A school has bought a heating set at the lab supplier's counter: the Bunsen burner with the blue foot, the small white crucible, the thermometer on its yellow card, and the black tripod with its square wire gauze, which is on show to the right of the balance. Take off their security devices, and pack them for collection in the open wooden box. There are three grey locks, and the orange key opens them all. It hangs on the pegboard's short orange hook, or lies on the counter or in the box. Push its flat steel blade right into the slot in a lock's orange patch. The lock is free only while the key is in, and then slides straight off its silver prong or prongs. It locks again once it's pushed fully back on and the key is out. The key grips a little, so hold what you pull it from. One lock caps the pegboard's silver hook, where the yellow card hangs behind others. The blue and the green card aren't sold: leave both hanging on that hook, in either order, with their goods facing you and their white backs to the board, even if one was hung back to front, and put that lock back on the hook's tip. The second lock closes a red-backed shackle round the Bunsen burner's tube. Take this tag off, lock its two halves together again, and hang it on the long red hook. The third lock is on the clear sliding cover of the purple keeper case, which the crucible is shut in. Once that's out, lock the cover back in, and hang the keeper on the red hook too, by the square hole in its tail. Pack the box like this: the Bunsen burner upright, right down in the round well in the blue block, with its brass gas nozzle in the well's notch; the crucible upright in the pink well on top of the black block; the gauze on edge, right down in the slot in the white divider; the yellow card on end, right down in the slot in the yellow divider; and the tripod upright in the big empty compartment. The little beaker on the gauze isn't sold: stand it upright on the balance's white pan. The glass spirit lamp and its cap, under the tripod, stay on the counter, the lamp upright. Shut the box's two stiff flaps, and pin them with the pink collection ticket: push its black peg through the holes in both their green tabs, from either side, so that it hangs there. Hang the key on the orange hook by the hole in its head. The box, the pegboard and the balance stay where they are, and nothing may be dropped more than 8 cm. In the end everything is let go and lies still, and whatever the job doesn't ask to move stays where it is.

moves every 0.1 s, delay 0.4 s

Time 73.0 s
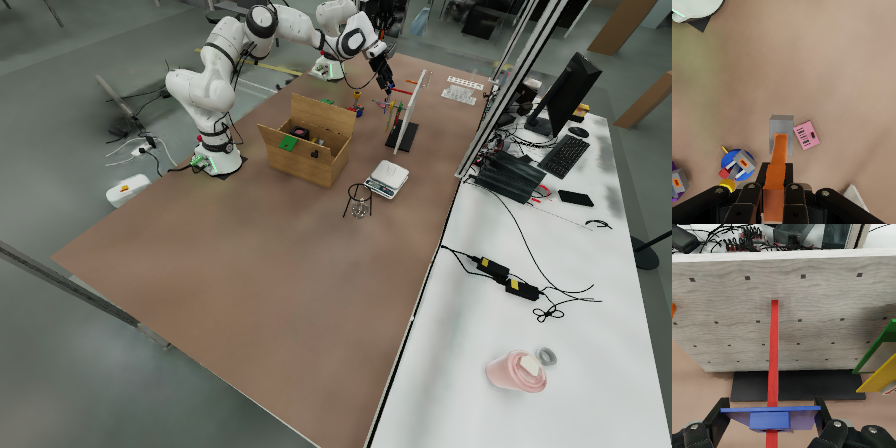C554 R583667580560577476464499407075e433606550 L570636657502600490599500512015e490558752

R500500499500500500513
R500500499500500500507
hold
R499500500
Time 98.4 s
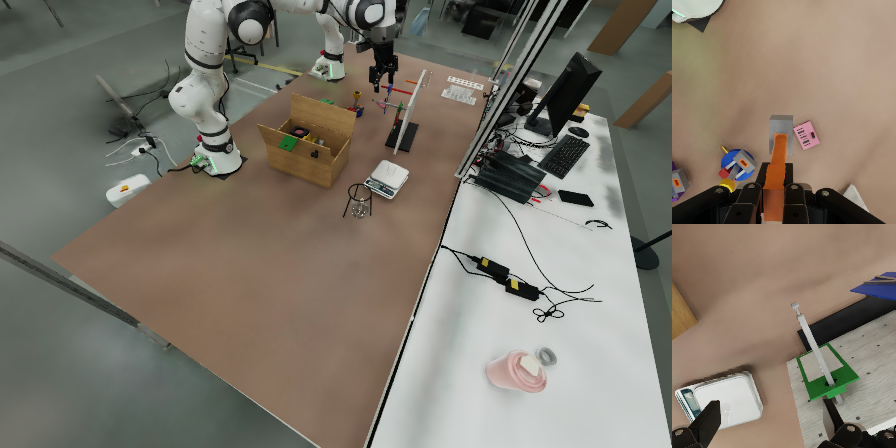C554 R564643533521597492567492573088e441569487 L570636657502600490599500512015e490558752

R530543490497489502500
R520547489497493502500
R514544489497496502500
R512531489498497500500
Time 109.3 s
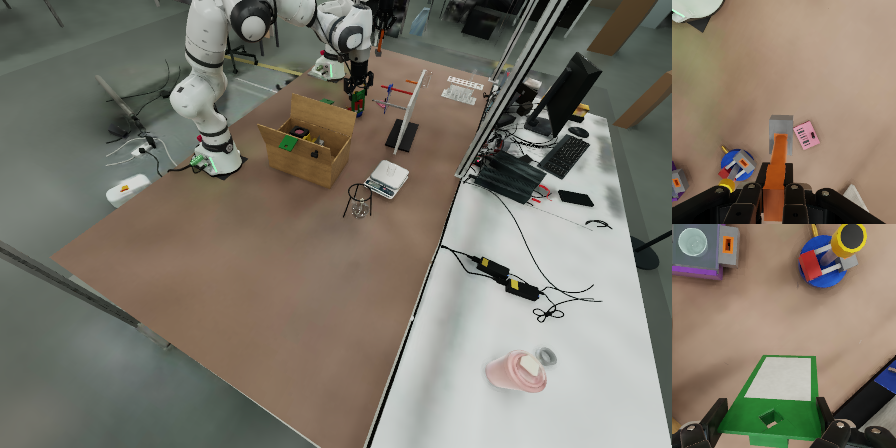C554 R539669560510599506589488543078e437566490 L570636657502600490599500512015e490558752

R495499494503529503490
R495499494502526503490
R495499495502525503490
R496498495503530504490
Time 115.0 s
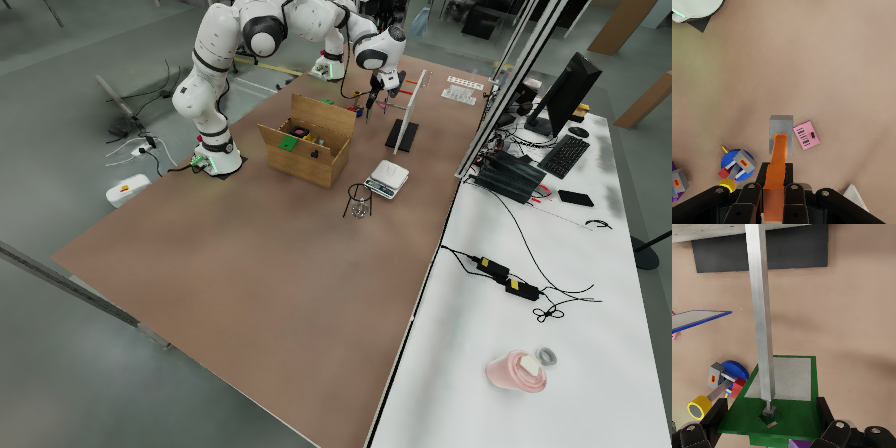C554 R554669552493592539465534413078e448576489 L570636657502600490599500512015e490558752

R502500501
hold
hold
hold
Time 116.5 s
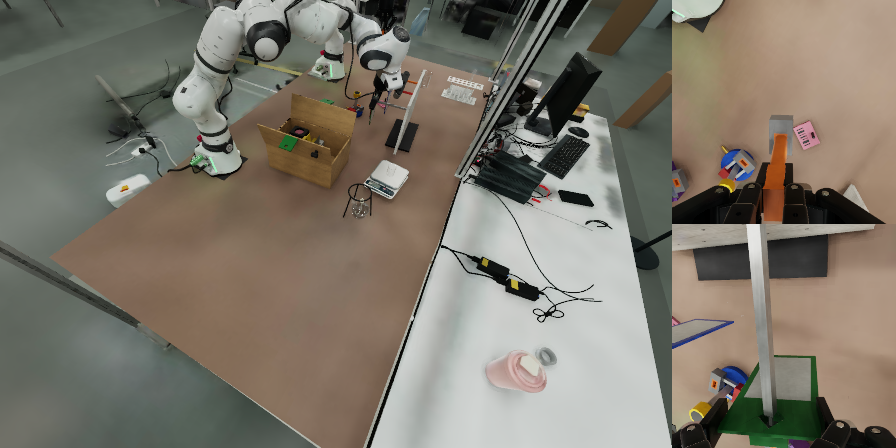C554 R558669551492592538465534412078e451579489 L570636657502600490599500512015e490558752

R519499495
R519499495
R520500494
R520500494
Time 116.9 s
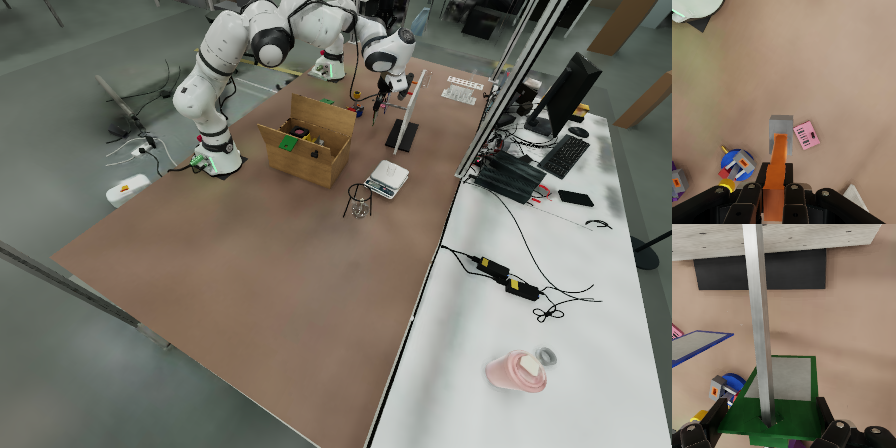C554 R562669549492592538465534412078e454583489 L570636657502600490599500512015e490558752

R519501495
R518501495
R513501497
R509501499
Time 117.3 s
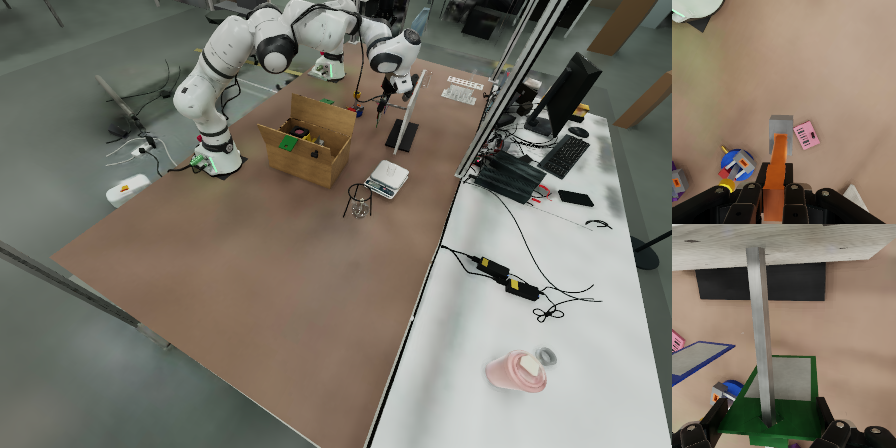C554 R566669547492592538465533412078e457587489 L570636657502600490599500512015e490558752

R506501500
R503501500
R502500500
hold
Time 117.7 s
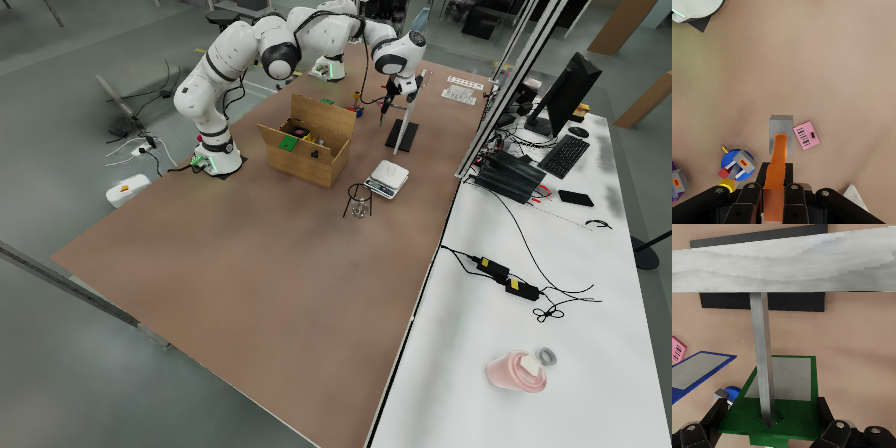C554 R570669546492592538465534413078e459592490 L570636657502600490599500512015e490558752

hold
hold
hold
hold
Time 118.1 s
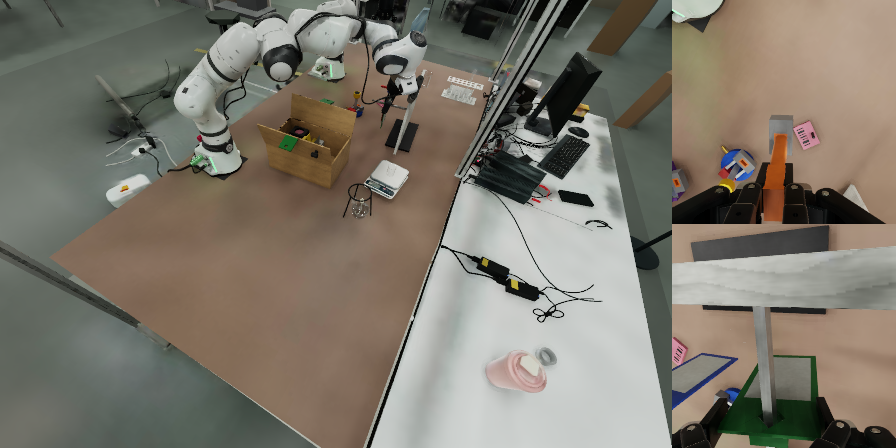C554 R571669546492592539465534413078e460593490 L570636657502600490599500512015e490558752

hold
R500500500500500500514
R500500500500500500510
R500500500500500500510
R500500500500500500506
hold
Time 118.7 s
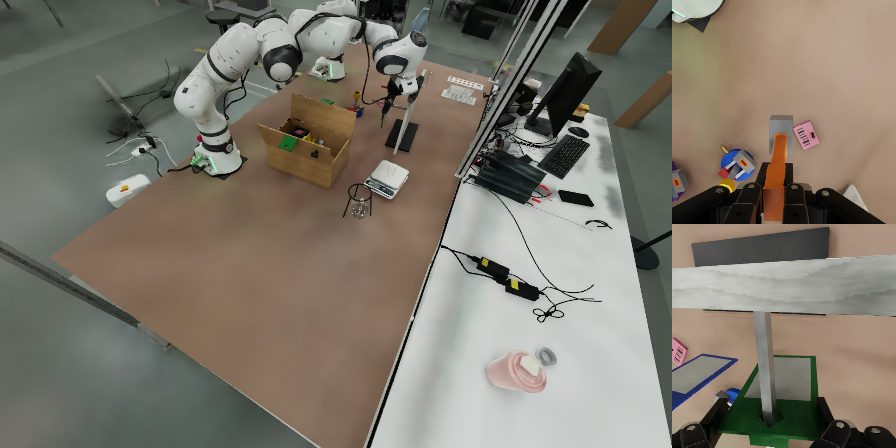C554 R571669546492592539465534413078e460593490 L570636657502600490599500512015e490558752

hold
hold
hold
hold
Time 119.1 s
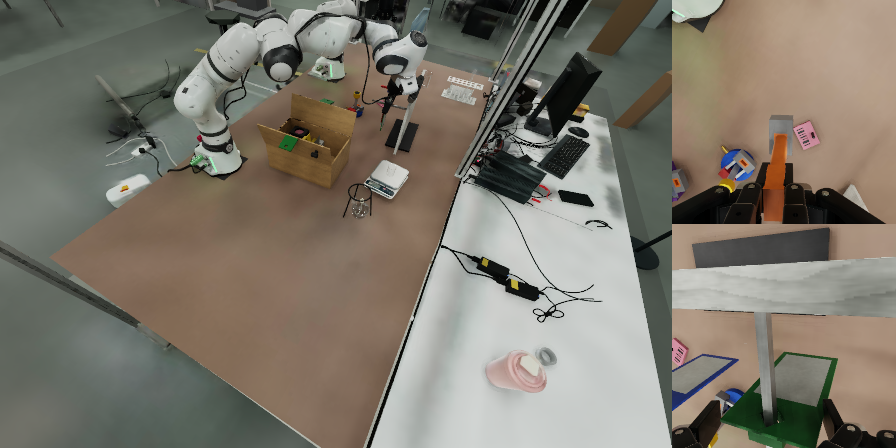C554 R572669546493592539466534413088e460593490 L570636657502600490599500512015e490558752

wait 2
R499490498
R498480496
R497467494
R496458493499500499500
R496458497496501497500
R497463502493502494500
R499476513488504490500
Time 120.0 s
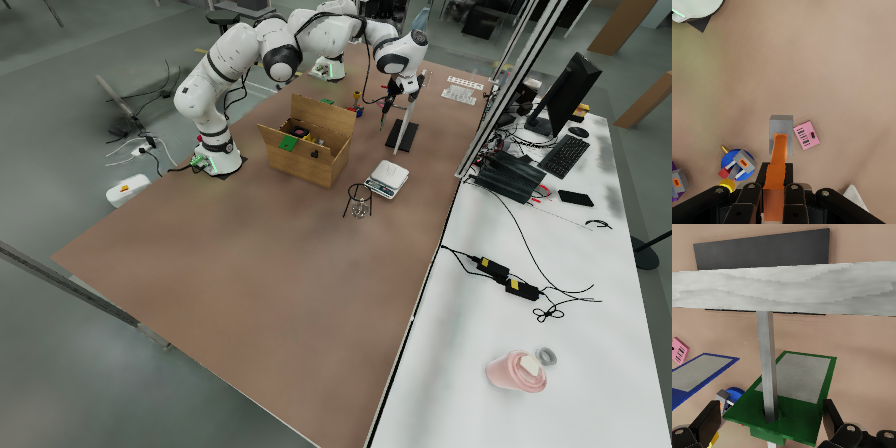C554 R572667545492592539466534412088e460593490 L570636657502600490599500512015e490558752

R501487523484506486500
R506496539477508478500
R508500550471510472500
R508499556469510469500
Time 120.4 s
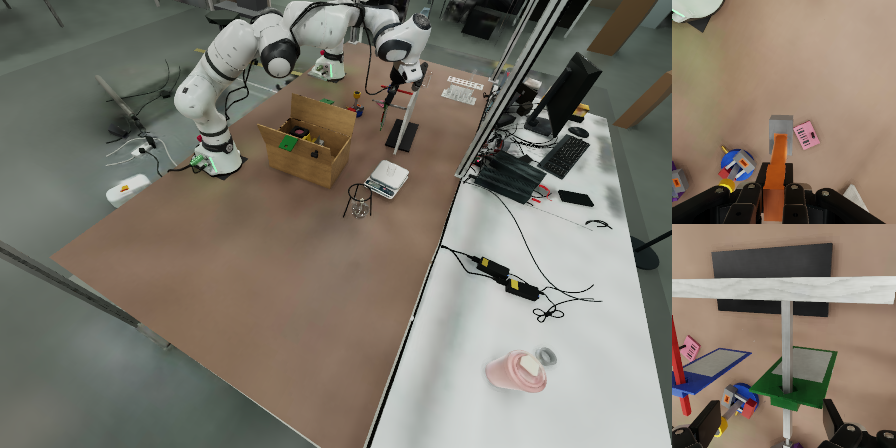C554 R573656545496593536468533411088e458590492 L570636657502600490599500512015e490558752

R507497557470510468500
R508497550476508472500
R511497542481507476500
R513506530488506482500
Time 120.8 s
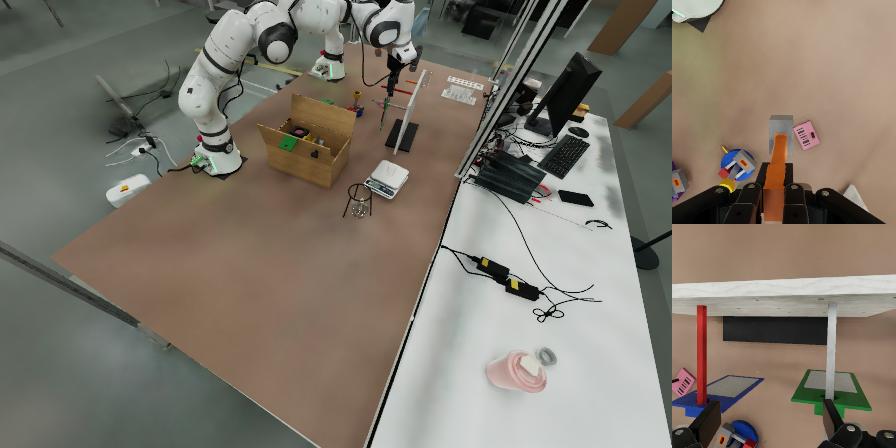C554 R578655557519597513469518407088e453585502 L570636657502600490599500512015e490558752

R517514522492505486500
R516521512497503491500
R513523506499502495500
R510517503501502497500
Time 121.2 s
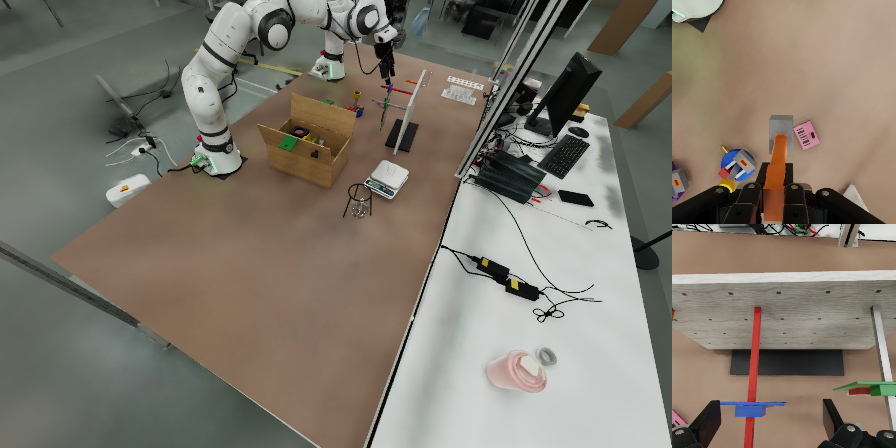C554 R578654575545588485466501406088e448586519 L570636657502600490599500512015e490558752

R508509502502501497500
R506503503503501498500
R504502504503501498500
R503502504503501498500
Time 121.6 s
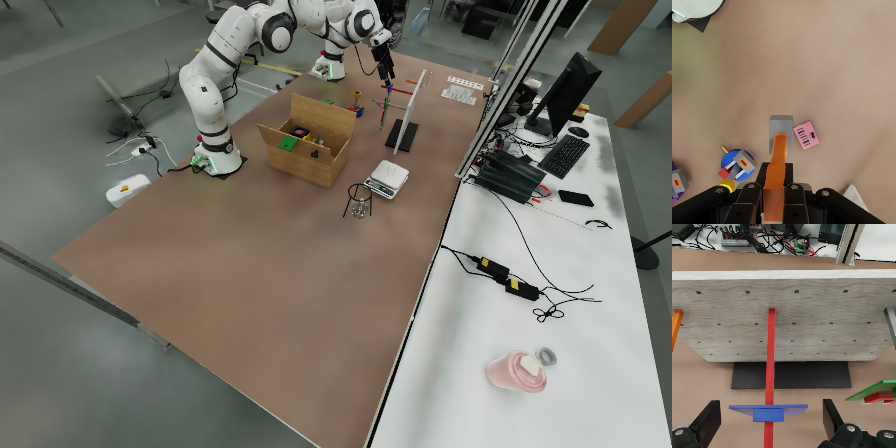C554 R580659579551583477464497407088e448591525 L570636657502600490599500512015e490558752

R502504504
R501504503
R501504501
R500503500
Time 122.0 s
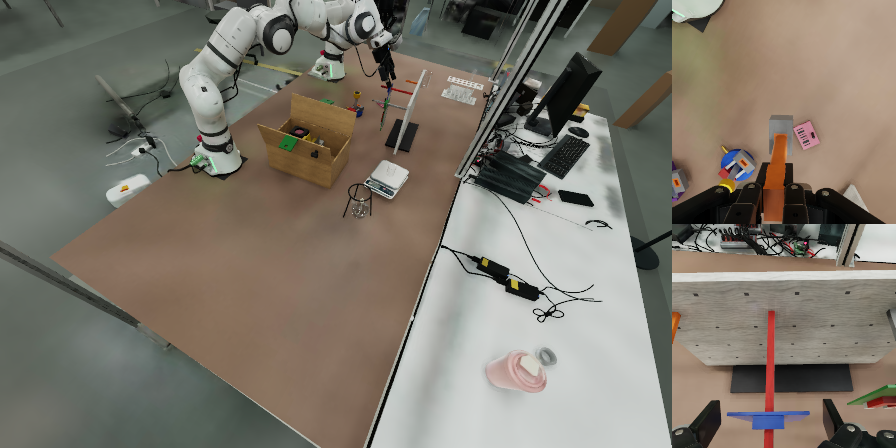C554 R582659579552582477463497407088e449592525 L570636657502600490599500512015e490558752

hold
hold
R499500498
R499500498
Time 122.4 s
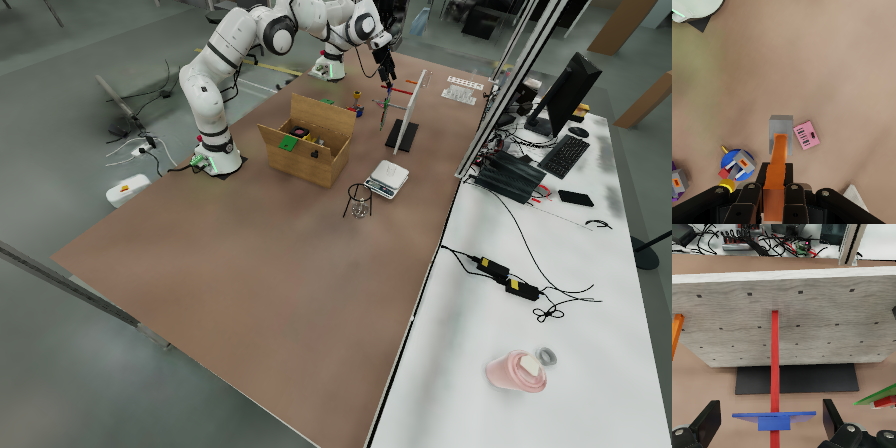C554 R582660580553582478463500407088e449593525 L570636657502600490599500512015e490558752

R498500499
R498500499
R498500500
R498499500
R498499500
R498498500
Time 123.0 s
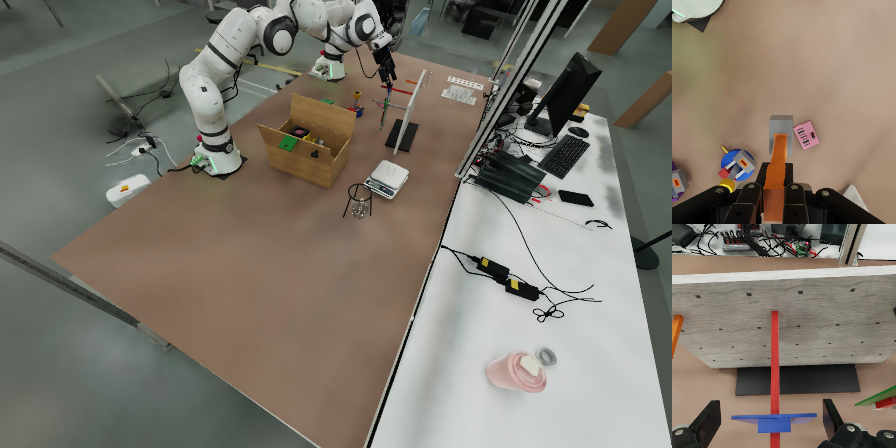C554 R583660580553582479463500407088e449593525 L570636657502600490599500512015e490558752

R499505499
R500511498
R501516498
R501519498500499500500
R501519499
R502518500
R502513500
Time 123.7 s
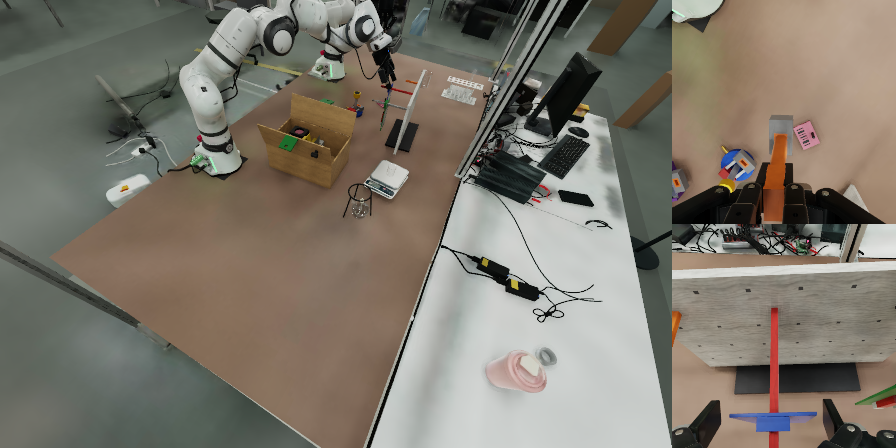C554 R582662579553582479463500407088e449593525 L570636657502600490599500512015e490558752

R503508501
R504504501
R504503501
R504503501500501500460
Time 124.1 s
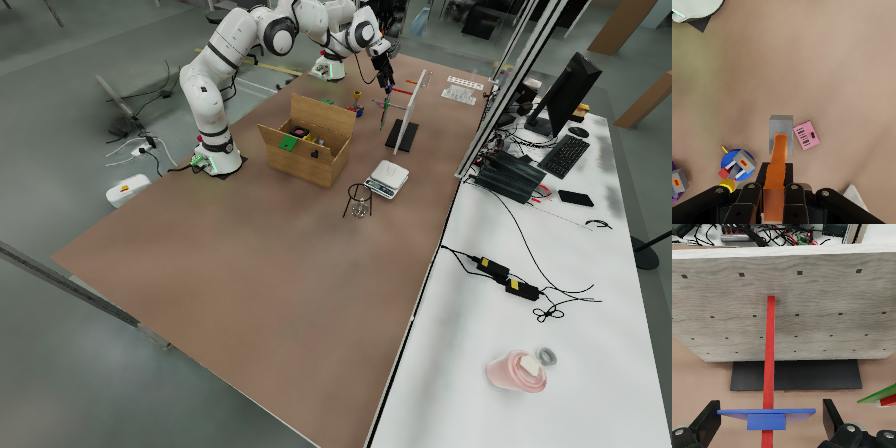C554 R582667579553582479464500407088e449593525 L570636657502600490599500512015e490558752

R504503501500501500460
R504502501500501500460
R504503498499501500460
R504503498499501500460
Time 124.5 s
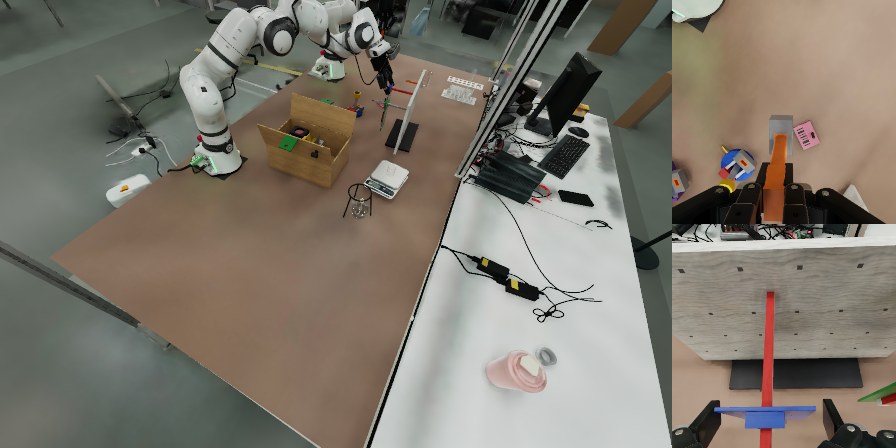C554 R582668579553582479464500407087e449593525 L570636657502600490599500512015e490558752

R504502498499501500460
R503502498
R502502498
R501502498
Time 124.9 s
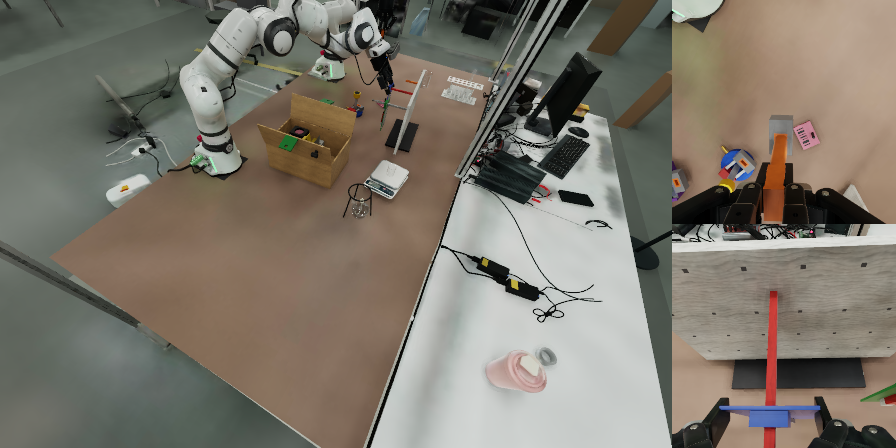C554 R582668580553582480464500407076e450593525 L570636657502600490599500512015e490558752

R500502499
R497500500
R493499501
R488499503
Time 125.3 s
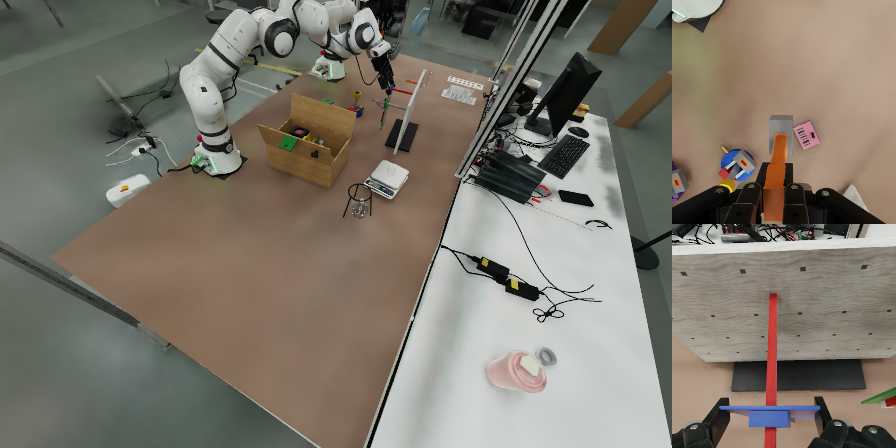C554 R583668579553582480464500407076e450594525 L570636657502600490599500512015e490558752

R483499505
R478499507
R473499509
R468499511
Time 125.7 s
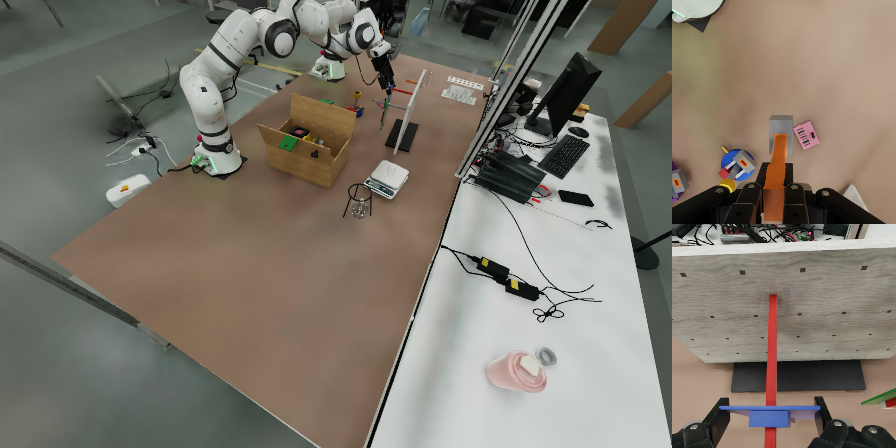C554 R583668579553582479464500407076e450595525 L570636657502600490599500512015e490558752

R465499513
R463499513
R463499514
R462499514
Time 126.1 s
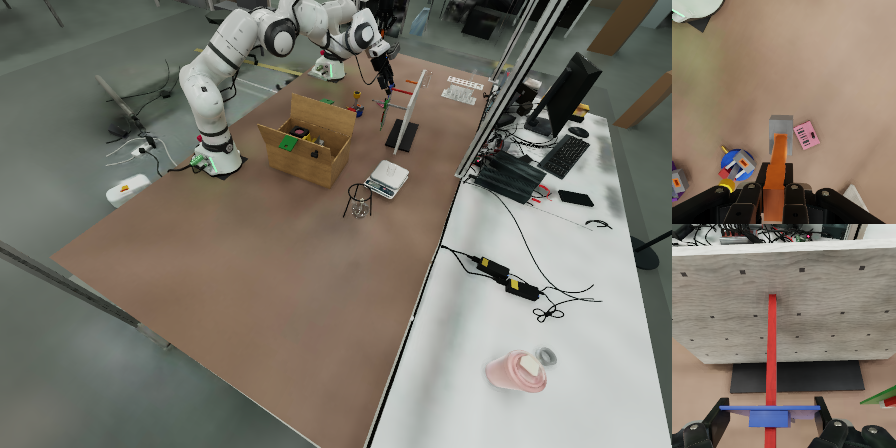C554 R582668580554581478463499407076e449594526 L570636657502600490599500512015e490558752

R462499514
R457499515
R453499516
R453499508
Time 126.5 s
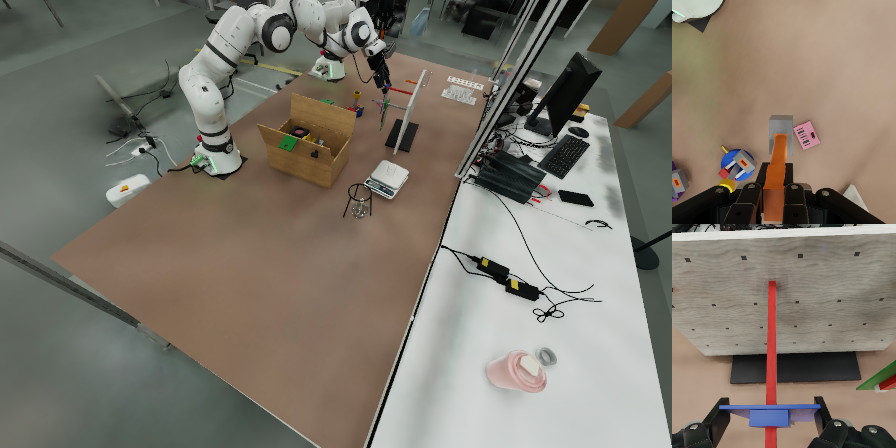C554 R578668581554581477462499407075e447591526 L570636657502600490599500512015e490558752

R454499499
R455498476
R458494455
R457489436
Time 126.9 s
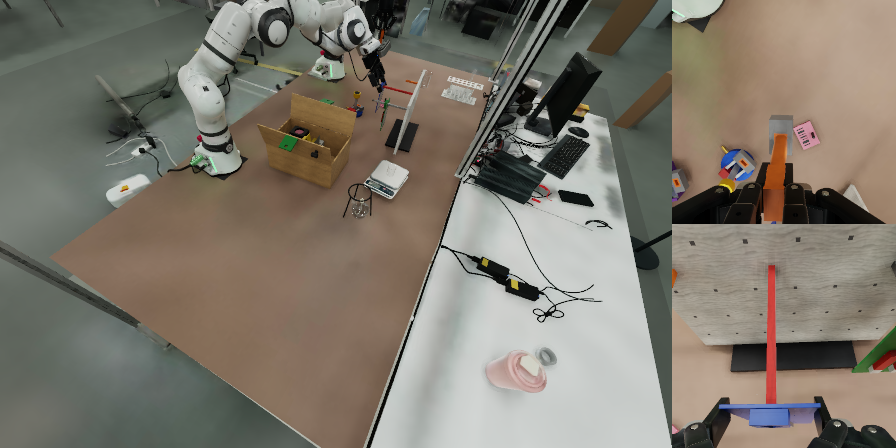C554 R571668584553581476462498408075e444587526 L570636657502600490599500512015e490558752

R454487426
R452487430503498500490
R452488437503498500490
R461489452503498500490
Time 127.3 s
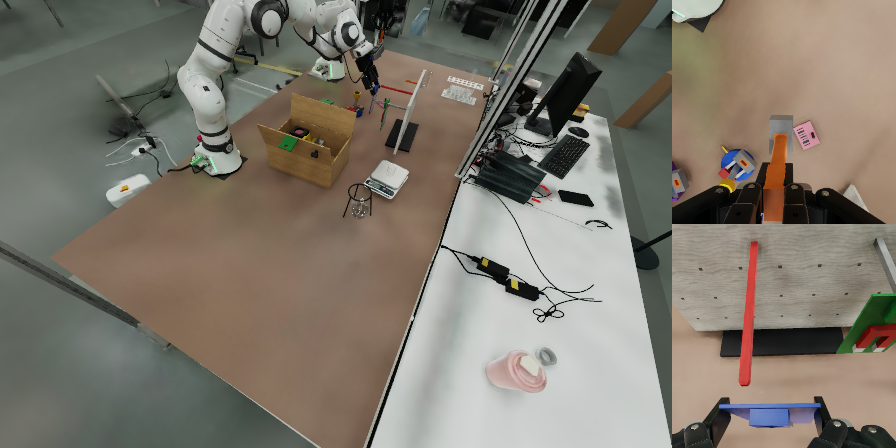C554 R564671579553582476462498408075e439580524 L570636657502600490599500512015e490558752

R472490464503497500490
R485491477503497500490
R494492486503497500490
R495492495502496500490
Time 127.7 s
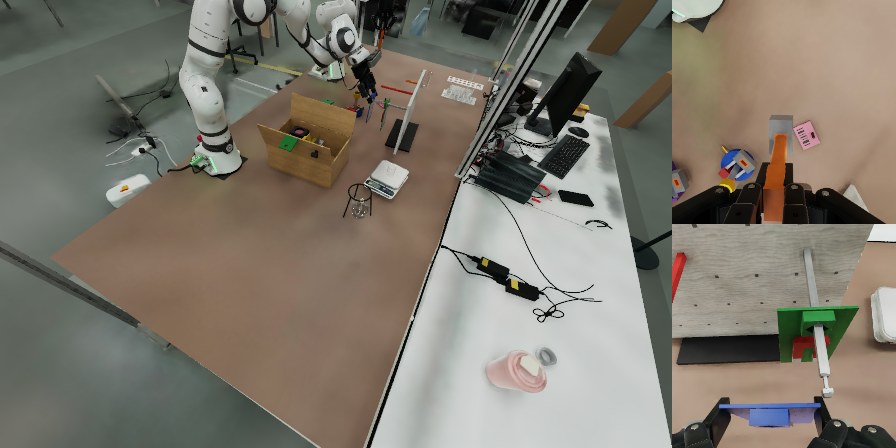C554 R558670558552582475461497408075e433569514 L570636657502600490599500512015e490558752

R494492498502496500490
R494492497502496500490
R494492498502496500490
R494492498502496500490
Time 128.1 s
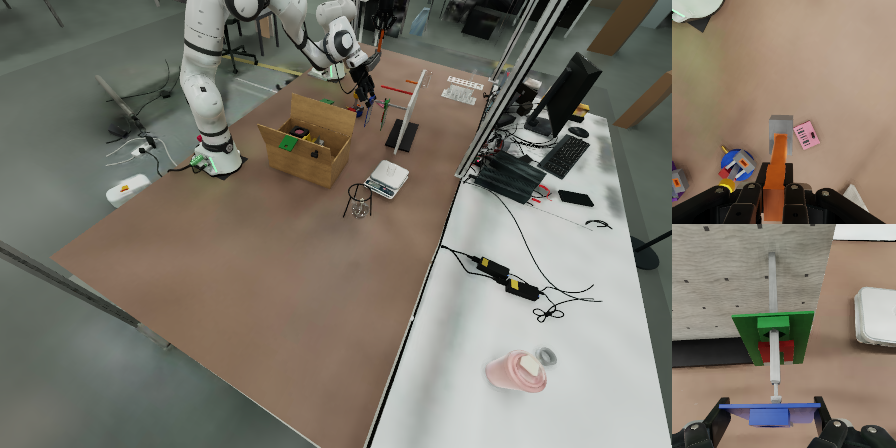C554 R556670551552582476460498408075e430565510 L570636657502600490599500512015e490558752

R494492498502496500490
R494492497501497500490
R494492497
R495493499
R495496501
R495501505
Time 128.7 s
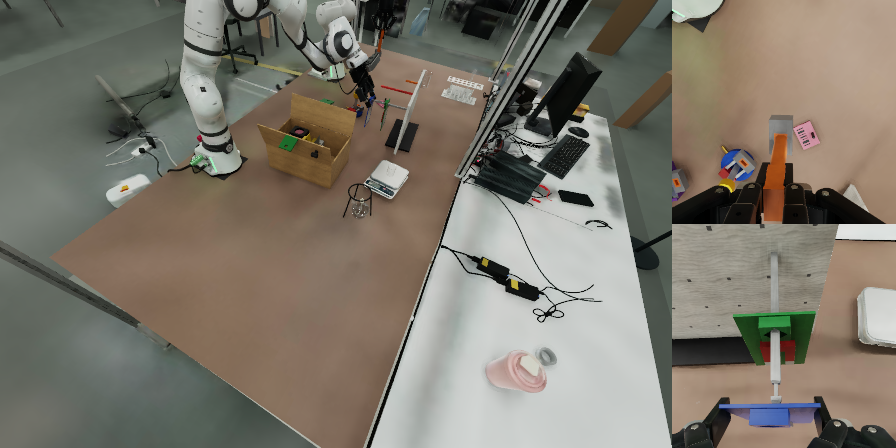C554 R556670550553582478462499407075e430565510 L570636657502600490599500512015e490558752

R497502504
R498503503
R499503502
R500502501
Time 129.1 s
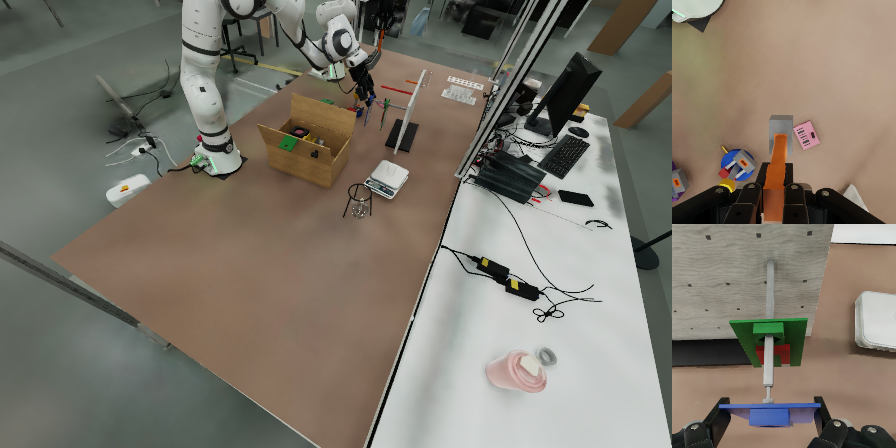C554 R555667549553582479463500407075e428563508 L570636657502600490599500512015e490558752

hold
hold
hold
hold
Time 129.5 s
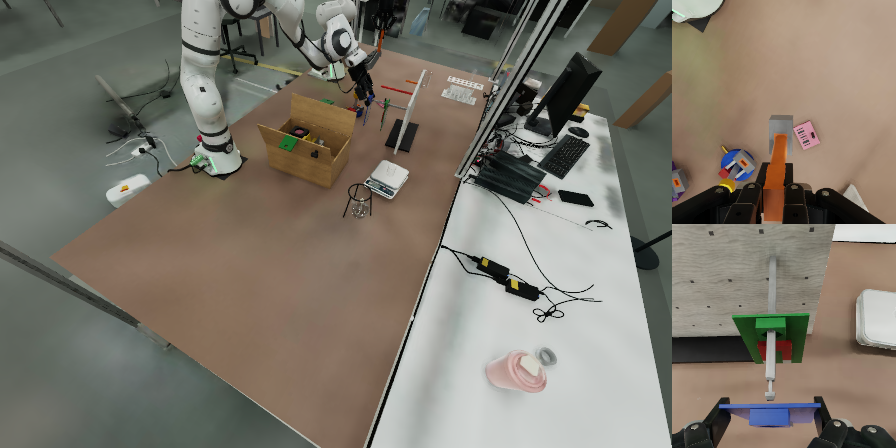C554 R554667550553582479464499407075e428563508 L570636657502600490599500512015e490558752

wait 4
R501501501
R502501501
R502501501
R502501501
R502500501
R502499501
R502499501
hold
hold
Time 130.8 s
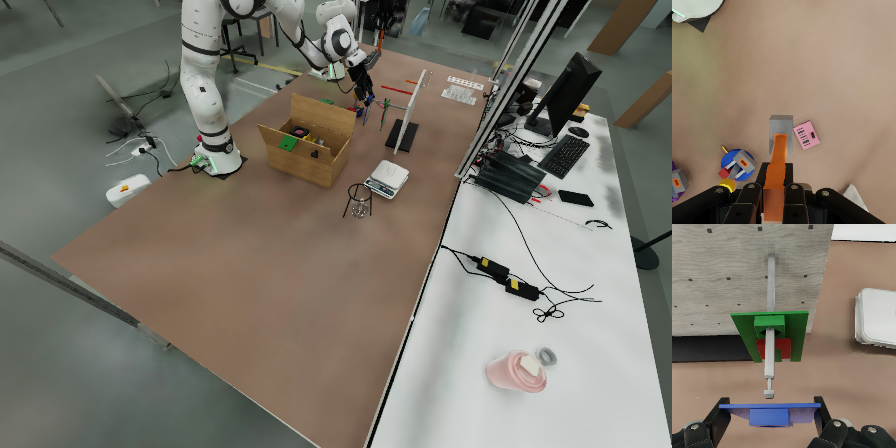C554 R554668550553582479463499407075e428563508 L570636657502600490599500512015e490558752

hold
hold
hold
R500499499
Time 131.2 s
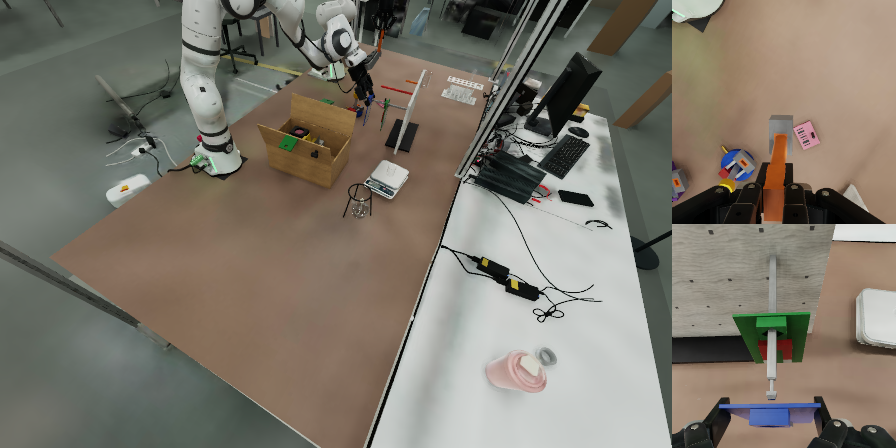C554 R554668550553582479463499407075e428563508 L570636657502600490599500512015e490558752

R500498499
R501498499
R502498498
R503499498
R504499498
R504500498
R505501498
R505501498
R505501498
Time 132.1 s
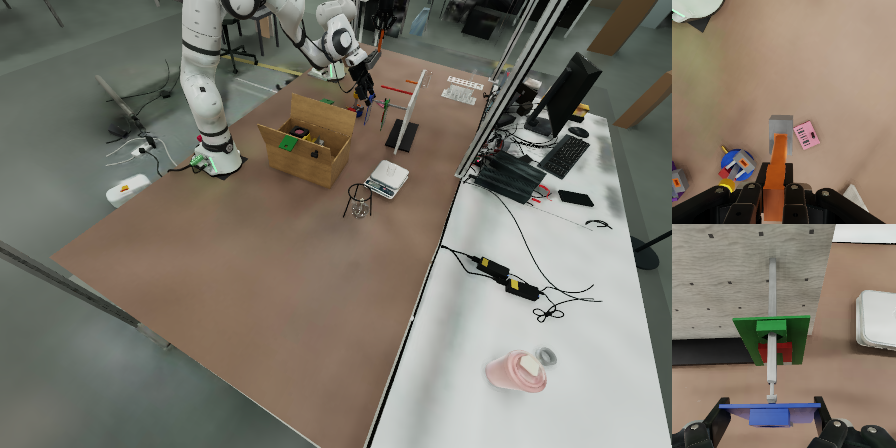C554 R555667550553582478463499407075e428563508 L570636657502600490599500512015e490558752

R504501498
R503500498
R502500498
hold
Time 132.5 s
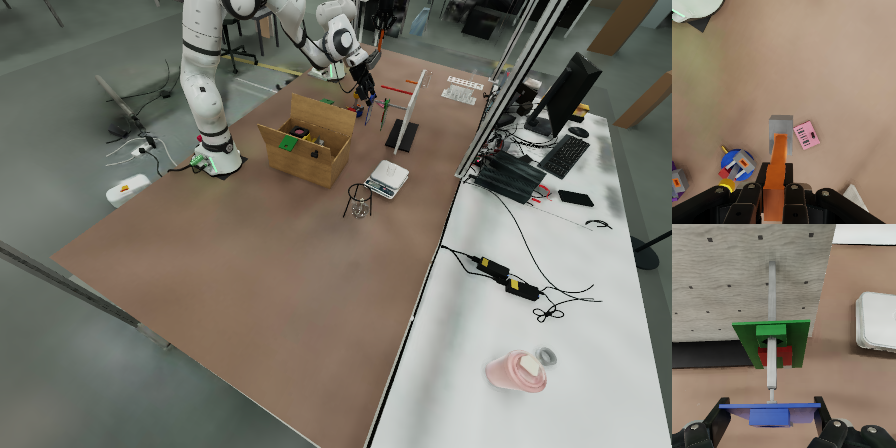C554 R556667549553582478462500407075e429564509 L570636657502600490599500512015e490558752

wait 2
R506500497
R511501495
R515501494
R518501493
R520500493
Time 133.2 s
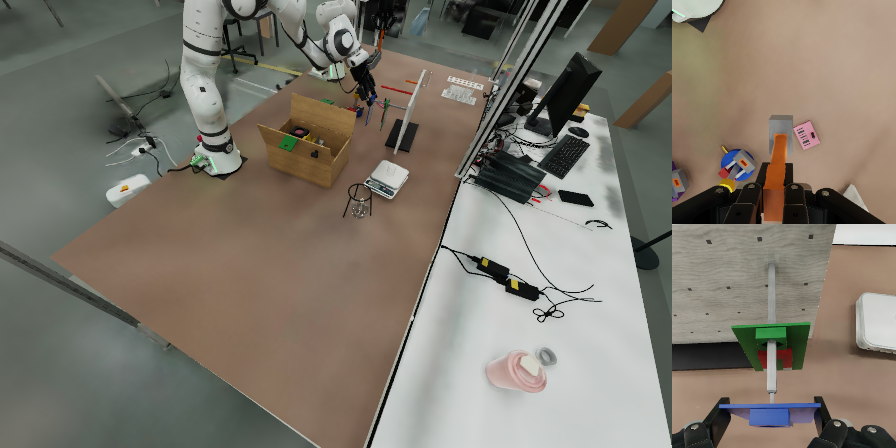C554 R557667549553582478462500407075e429564509 L570636657502600490599500512015e490558752

R520500493
R519501494
R518502495
R513501497
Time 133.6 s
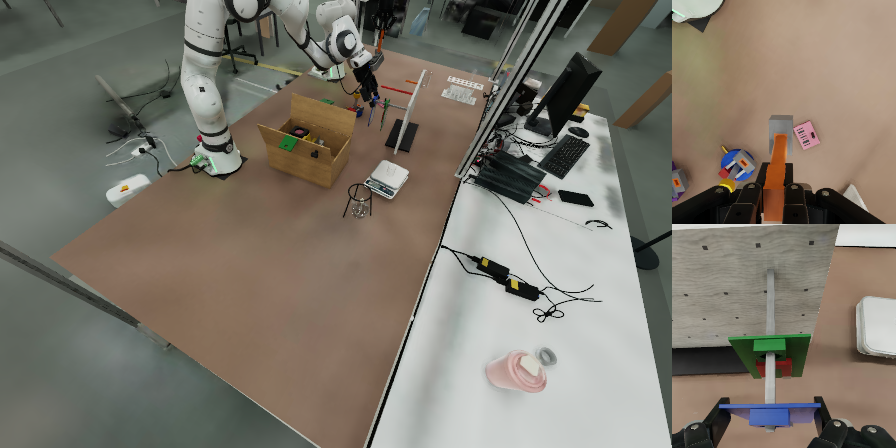C554 R560667547553582478462499407075e431566509 L570636657502600490599500512015e490558752

R508501499
R504501501
R501501502
R500501502
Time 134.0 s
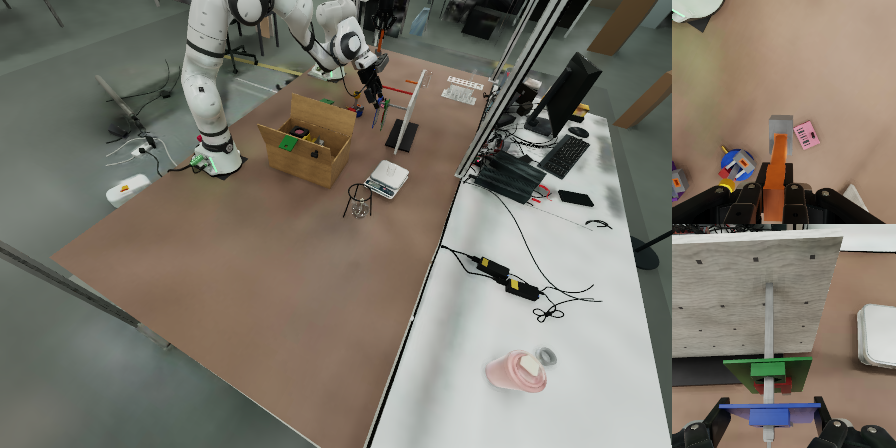C554 R565668545553582477462499407075e434567509 L570636657502600490599500512015e490558752

R500501502
R500501502
R500501502
R500501502
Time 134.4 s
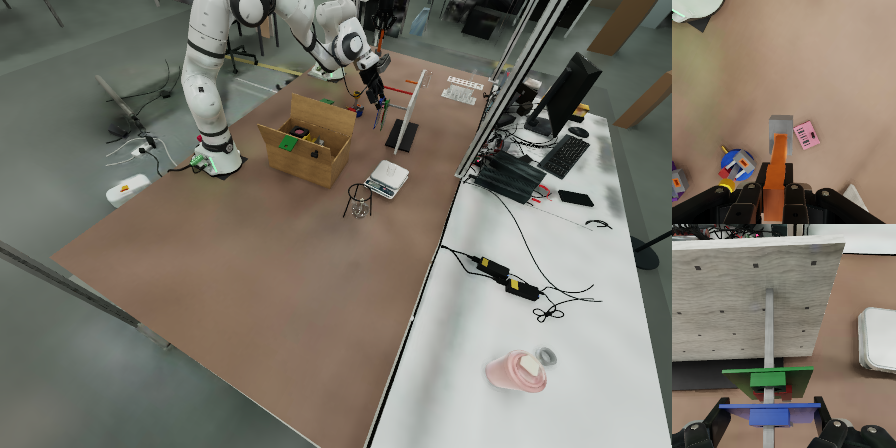C554 R567668545553582477462499407075e435568509 L570636657502600490599500512015e490558752

hold
hold
hold
hold
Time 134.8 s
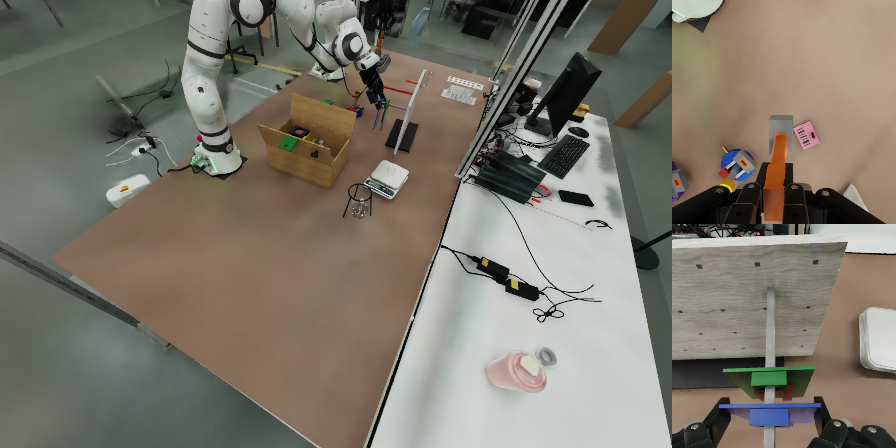C554 R567668545553582478463499407075e435568509 L570636657502600490599500512015e490558752

hold
R500500499500500500514 L497500490500501500490
R500500499500500500513 L495500479500503501490
R500500500500500500513 L489500455500506501490
R500500500500500500508 L486500434500509501490
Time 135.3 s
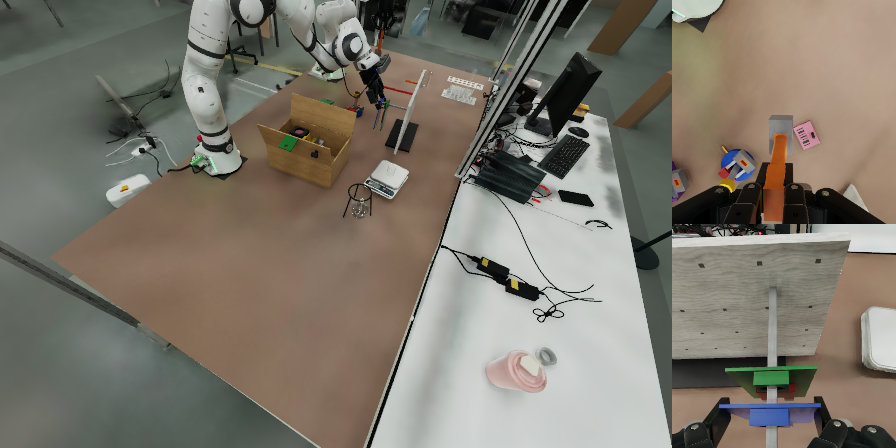C554 R567668545553582479463499407075e435568509 L570636657502600490599500512015e490558752

R499490500 L484500416501511501490e533474442
R499479500 L483501405502512501490e537473429
R499464498500500500460 L484502400503512501490
R497452495500501501460 L484503397503513502490
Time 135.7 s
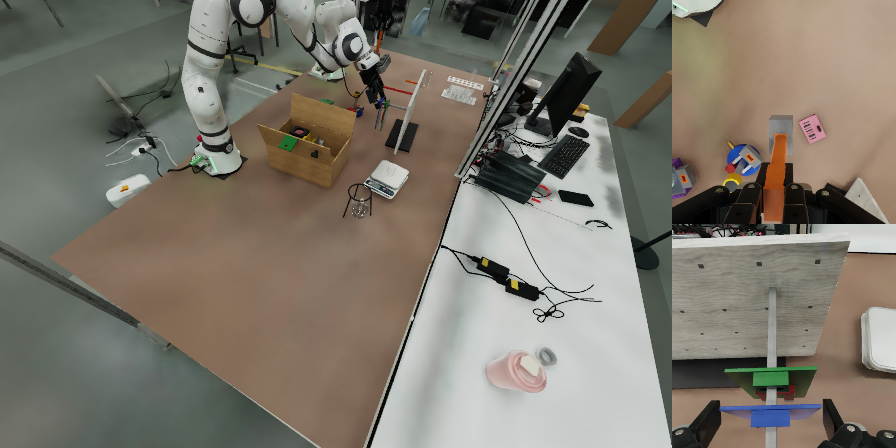C554 R567668545553582479463499407088e435568509 L567636651500599488600501508015e492557750

R494450488501502502460 L484503396503513503490
R491453485501503503460 L484503395502513503490
R488467473502505505460 L484504394502512503490
R485480463503506506469 L483506394501512503490
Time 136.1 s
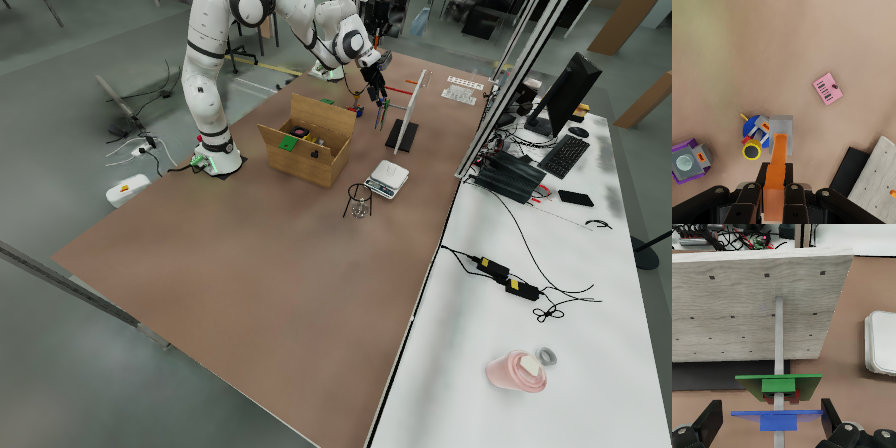C554 R568663546553582480464501407081e435567508 L559636627499599488600500495015e499552737

R482491444505508509478 L483511394501511502490
R478498428506510511487 L483516395502510502490
R473500414508512512500 L485520401502508502490
R469499409509513513500 L487523407503507501490
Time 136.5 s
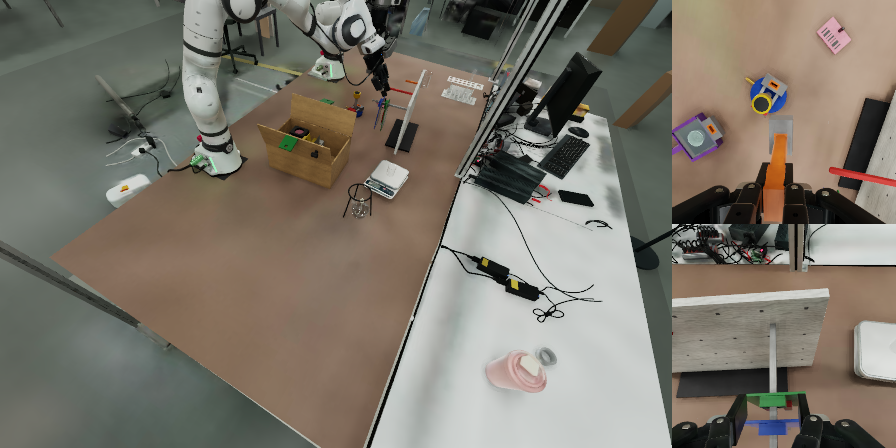C554 R568651542551584482462503408044e431564504 L552635600496599489598501481015e510549716

R466498408509513513500 L491523421503505501490
R465498410509513514500 L494520432503504500490
R465498412509513514500 L505516446503502500490
R466499414509513514500 L514511457503501499490
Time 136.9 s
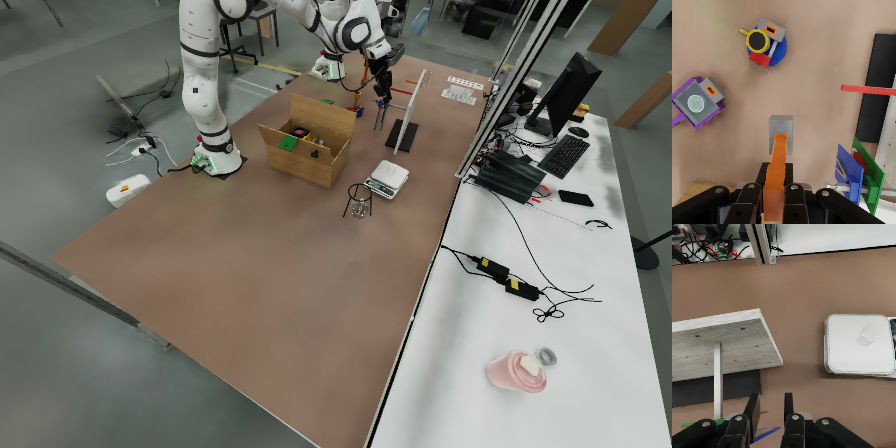C554 R567650521542590484452507412026e429561498 L545638572493599488595503470015e519553695

R468502414509513514500 L521508469503499499490
R471504415508513514500 L524506478503499499490
R475514418507512513500 L519506486503499499490
R479525421506511512500 L514507491503499499490
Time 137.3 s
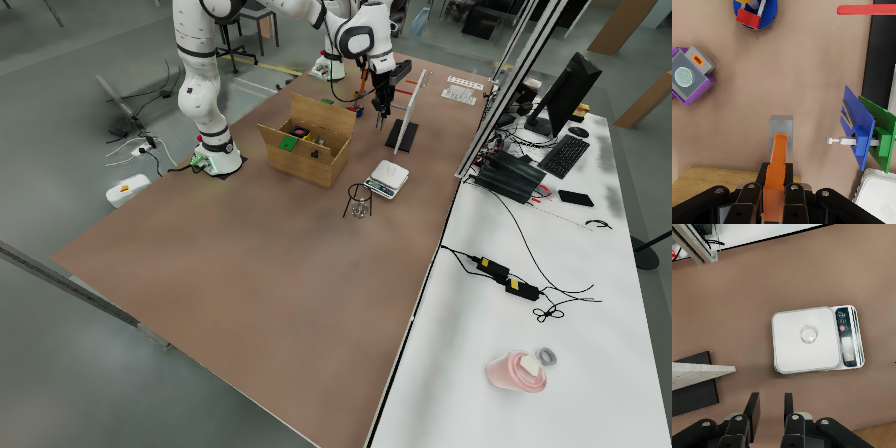C554 R561650492528595489440508421026e426559490 L542643554491599488593504464015e524561679

R483538426505510512500 L509507495503500499490
R486547429505509511500 L507508497503500499490
R489546437504508510500 L506508498503500499490
R491542443503508509500 L506508498503500499490
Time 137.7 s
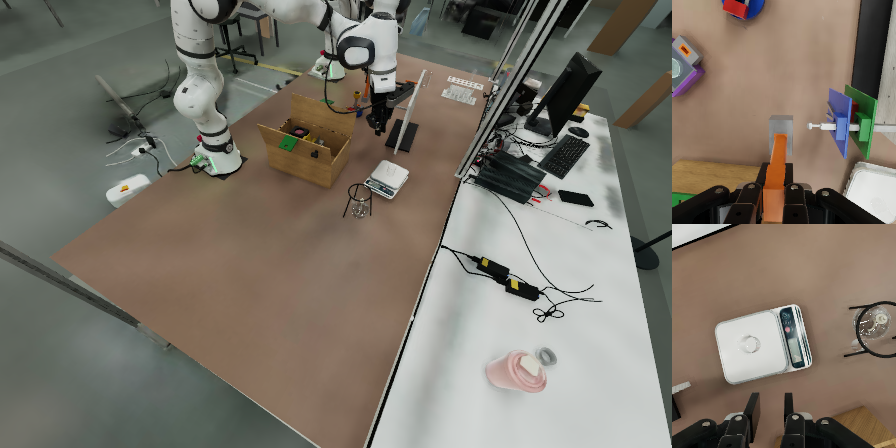C554 R553652465515599494429507430026e426559483 L546643548491599488593504465015e527566673

R494537457502506508500 L505507498
R496534469502505506500 L503505498
R498528484501503505500 L501503498
R499523492501502504500
